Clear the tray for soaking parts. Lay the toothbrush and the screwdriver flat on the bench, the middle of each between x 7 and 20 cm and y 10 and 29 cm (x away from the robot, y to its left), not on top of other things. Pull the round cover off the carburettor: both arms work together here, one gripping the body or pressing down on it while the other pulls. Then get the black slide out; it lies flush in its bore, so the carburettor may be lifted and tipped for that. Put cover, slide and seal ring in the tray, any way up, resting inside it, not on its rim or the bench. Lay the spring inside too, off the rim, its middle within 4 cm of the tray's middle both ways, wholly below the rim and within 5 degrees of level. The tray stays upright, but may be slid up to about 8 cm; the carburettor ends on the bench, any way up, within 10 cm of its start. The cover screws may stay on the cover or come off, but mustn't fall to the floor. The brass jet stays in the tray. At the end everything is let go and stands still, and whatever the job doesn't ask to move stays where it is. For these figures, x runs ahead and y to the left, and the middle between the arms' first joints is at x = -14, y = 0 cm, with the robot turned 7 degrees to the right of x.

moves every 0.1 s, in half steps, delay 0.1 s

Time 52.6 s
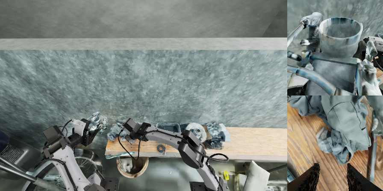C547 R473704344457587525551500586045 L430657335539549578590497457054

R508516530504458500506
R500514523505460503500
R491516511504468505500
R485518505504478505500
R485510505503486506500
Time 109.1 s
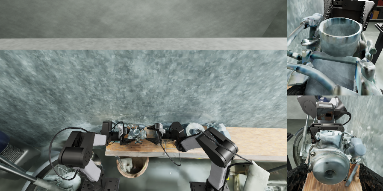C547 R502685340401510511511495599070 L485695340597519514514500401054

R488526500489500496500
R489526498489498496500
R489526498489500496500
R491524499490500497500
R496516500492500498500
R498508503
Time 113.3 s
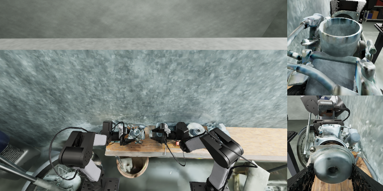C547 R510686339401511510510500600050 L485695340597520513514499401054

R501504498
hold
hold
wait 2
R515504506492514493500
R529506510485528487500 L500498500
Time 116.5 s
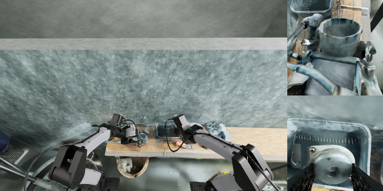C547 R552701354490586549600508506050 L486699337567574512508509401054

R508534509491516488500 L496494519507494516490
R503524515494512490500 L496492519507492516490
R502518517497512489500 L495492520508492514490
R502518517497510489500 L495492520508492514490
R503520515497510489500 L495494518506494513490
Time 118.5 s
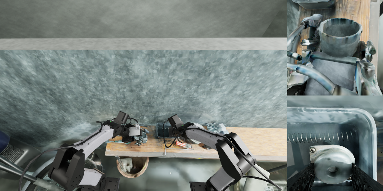C547 R553710355501591542600500497050 L485697339550585517508515401054

hold
hold
R497500501500500500514 L501504503501502487490
R497500501500500500509 L499508502502500473490
R500462500511496504505 L499510502501500462490
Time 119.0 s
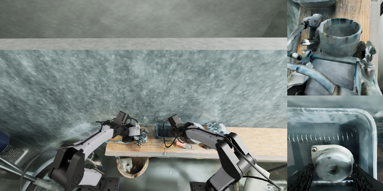C547 R552710355501590543600500498060 L486697340552584517509515402054

R501426498520494509500 L500516500502502453490
R491408492530482512500 L504510493504504449490
R478402485534468513500 L513502494507508444490
R460434473533450507500 L516494493509510440490
R439460470531436506500 L516490493510510439490
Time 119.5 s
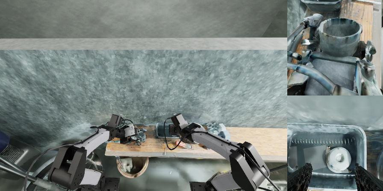C547 R550696354492583555600505508059 L483701341568570520518511402054

R423472470533426507500 L517488491507510435490
R415466472536420509500 L516490488504512433490
R410454476540416514500 L514488483500512436490
R406446479544416516500 L514484480500512440490
R404446475544414516500 L513478477500512447490
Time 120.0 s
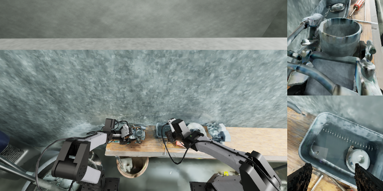C547 R539695348468576556588501548059 L483701343585547523522507403054

R401446471544412516500 L511478476501514454490
R403446468544412516516 L509482473499512465490
R407448465544414516516 L505490471499512474490
R408458463543416518509 L506496466496510479490
R411468463539418516500 L504502465494510483490
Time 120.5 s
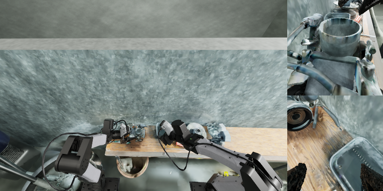C547 R524689343440564548557492582074 L485697344591535522521508403054

R421484464536426514500 L501504466493510484490
R429488466532432512500 L502504469494508487490
R440480472529446514500 L503498479497508489490
R450474478526454515500 L503494486501506491490
R462468485521468516500 L504494493501504494490
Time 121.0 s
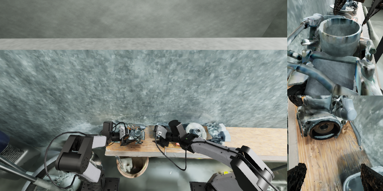C547 R515692339427560532528484595074 L485698340593530519518504402054

R470464492519476515500 L502498497
R475464495514482515500 L499500497
R477466496513484514500
R479466497513486514500 L498504499
R479468497513486514500 L498504499
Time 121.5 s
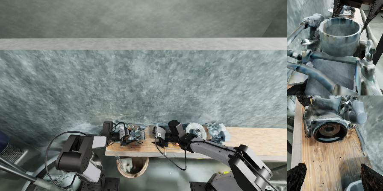C547 R513691338424558529523482596074 L485697340594528518518505402054

R482470499511490513500 L498504499
R487476499508492509500 L498504499
R493486500506496506500
R497492501
hold
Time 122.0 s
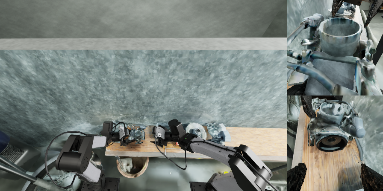C547 R511688338419552528519478596074 L485697340594528518518505402054

hold
hold
hold
R528502500
R553502500
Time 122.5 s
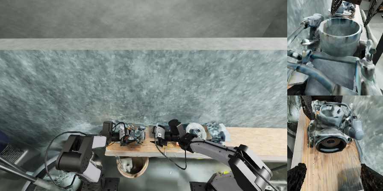C547 R511687338419551528519477596074 L485697340594528518518504402054

R574504496 L502500501499500513490
R588510491 L502500501500500523490
R567520480491498495500 L501496505503500523490
R557528473488496493500 L503482515510502522490
R554532471486496492500 L506476517515504522490
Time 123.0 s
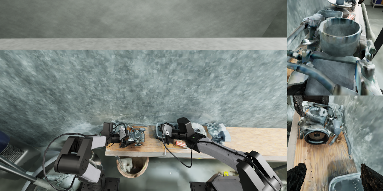C547 R521684341418548532521473594074 L484700338591538517519499402054

R560532472486498492500 L507476516515506522490
R550530473488498493500 L508476514515506518490
R533530471488496493500 L508476514513506521490
R521532471487496495500 L508474514514506529490
R517532471485498494500 L510470515515506534490
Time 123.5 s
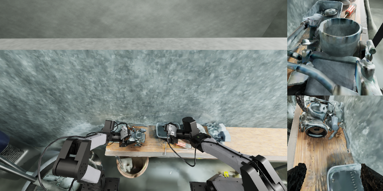C547 R527684341418548531520473594074 L484701338586549515517501401054

R518530473485500494500 L507468516516506537490
R518530476485500494500 L505472515514504536490
R517528478487500495500 L502476513513504537490
R515524481489502496500 L502476513514504536490
R510516487492502498500 L503472515515504534490
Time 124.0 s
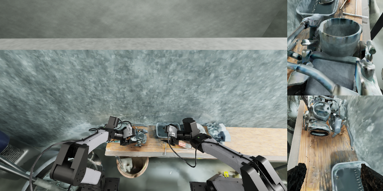C547 R529687338419551529519476595074 L485701337574566513513504401054

R504506493 L501468519516502532490
L501466522517502531490
L501464522518502529490
L501464522517502526490
L501464522517502523490
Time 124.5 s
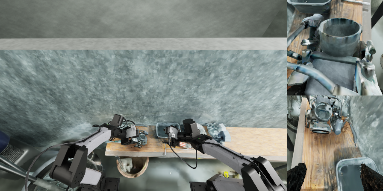C547 R529688337419552528519478596074 L485701337562577511509506401054

L502462524517500523490
L502462524518500522490
L504464525519500520490
L502466524517498519490
L502466524515498518490
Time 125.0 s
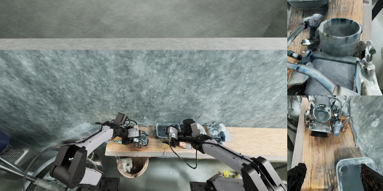C547 R529688337419552528519478596074 L485700336554583511506509401054

L504464525516496516490
L505464528516496516490
L503466527516496516490
L503466527514496515490
L503468527514496515490
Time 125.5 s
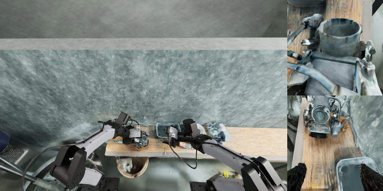C547 R529688337419552528519478596074 L486699336548587511504510401054

L503470527514496515490
L503472527515496518490
L502472529515496518490
L502474529514494515490
L499476530514494512490
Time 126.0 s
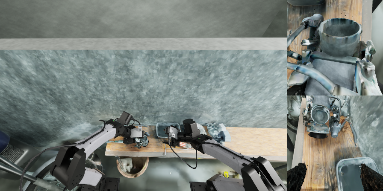C547 R529688337419552528519478596074 L487698336544589512503512401054

L499478530513494510490
L499478530513496510490
L501478531514496508490
L502480529512496507490
L498488520509496505490
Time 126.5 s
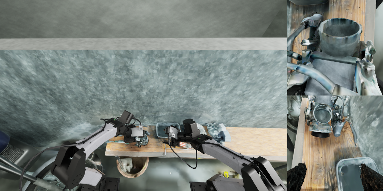C547 R529688337419552528519478596074 L487696338541590515504515401054

L497496510505498503490
L495502504
hold
hold
hold
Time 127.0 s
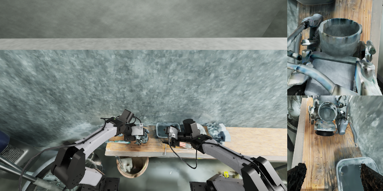C547 R529688337419552528519478596074 L486695340539590518504517402054

hold
L498504499498500487490
L497508501499500474490
L497512498497502461490
L498514496499504453490
L506502494502508448490
L518490497508510442490
L522480499510512439490
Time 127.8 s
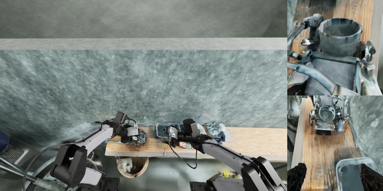C547 R529688337419552528519478596074 L482701340553583515513509401054

L522478499511512437490
L521476496509512436490
L523476492508514433490
R475500499 L523476488507514432490
R450500499 L522476485504514429490
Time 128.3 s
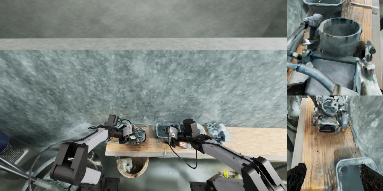C547 R529687338419552528519478596074 L482701342574565518518506402054

R430500501 L520472481504514433490
R420502507 L520468481505516436490
R426502520498506499500 L519464479505514443490
R433490528502508501500 L517464478502514448490
R446486529504508500500 L516468472501514459490
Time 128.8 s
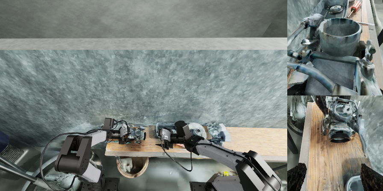C547 R517689334419553525516480597074 L482701343587545519518505402054

R457488526504508500500 L516470472498514467490
R470492524503508499500 L512474470497512473490
R478496522503506499500 L511480469496510475490
R484496521 L509482468495510476490
R485496519 L510482471496510479490
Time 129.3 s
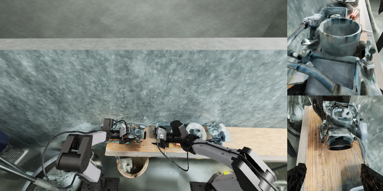C547 R513688335419552526518479596074 L483700342590539517517504402054

R484494516 L510480478497510482490
R484496516 L509480484497508485490
R488496514 L507486488498506487490
R492498509 L503492490498504492490
R497500505 L501496494
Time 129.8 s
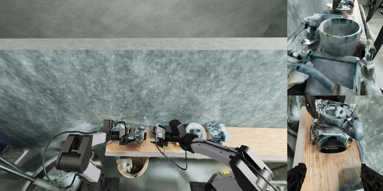C547 R511688337419552528519478596074 L484697340593533514514502401054

hold
hold
hold
hold
R488510500499496497500
R477520500499494495500
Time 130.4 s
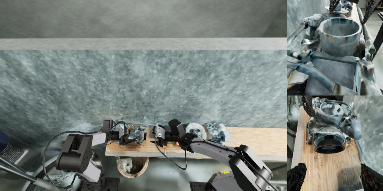C547 R511688338420552528519478596074 L484697340594531514514502401054

R467528502497492494500
R468528503497492494500
R479520504500494496500
R484514504499494497500
R485512503
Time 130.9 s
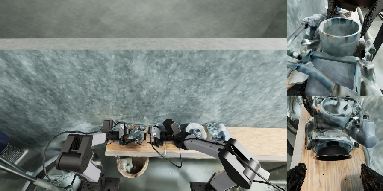C547 R505693339420556523515481597074 L484697340594531514514502401054

R485512503499494497500
R484514500499494497500
R489512498
R490512497
R489512498499494497500
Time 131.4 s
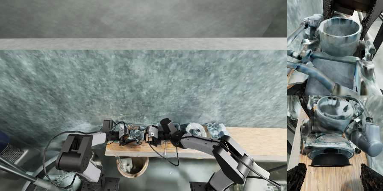C547 R502695339421557522513482597074 L484697339594532513514501401054

R488512500
R493508500
R499508495
R500506496
R500506496
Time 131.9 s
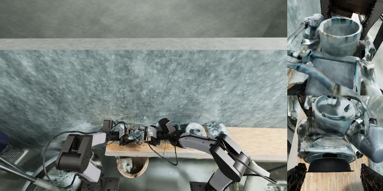C547 R501696340421557521513482598074 L484697339594532513514501401054

R500506496
R500504496
R500504496
R500504496
R500504496
R500502496
R500502496
R500502496
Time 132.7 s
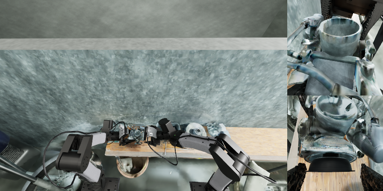C547 R501696340421557521512481597074 L484697339594532514514501401054

R500502496
R500502496
R500502496
hold
hold
hold
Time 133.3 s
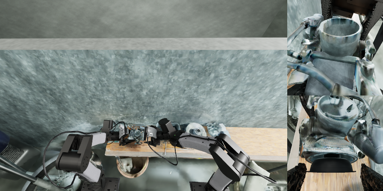C547 R500696340420557520511481598074 L484697339594532514514501401054

R503502499498500499495
R503502499498500499495
R503502499499500497492
R503502499499502497492
R503502499499502497492
R503502499499502497492
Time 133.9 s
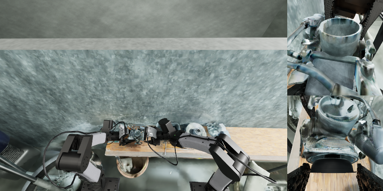C547 R500696340420557520511481598062 L484697339594532514514501401054

R503502499501502498492
R503502502501502498492
R504500505500502500492
R504500505500502500492
R503500502500502500492
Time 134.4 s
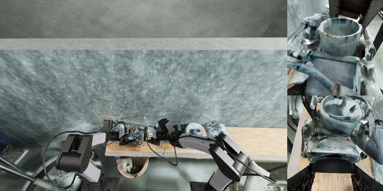C547 R500696339421558520510481598049 L484698339594532514514501401054

R502500501500500500492
R502500501500500500495
R502500501500500500495
R500500500500500500506
hold
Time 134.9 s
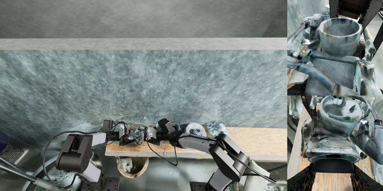C547 R500696339421558520510481598049 L484698339594532514514501401054

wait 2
R517502498
R532504497
R556508495
R577510491
R588510491
R589508489
R583496499506494494500
